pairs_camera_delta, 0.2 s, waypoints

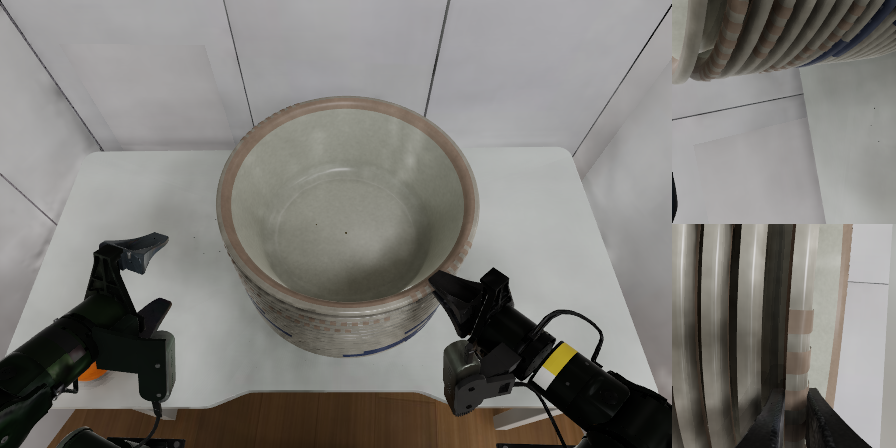R 125 72 514, -61 -51 61, -17 -67 -72, 7. L -224 65 535, 29 -44 85, -17 85 50, 99. Camera 804, -1 -51 -86

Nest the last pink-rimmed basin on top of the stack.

R: position x=+0 y=+0 z=+0 rotation rx=-0.4 ry=+0.7 rz=-0.2 grip=-7 | L: grip=+1
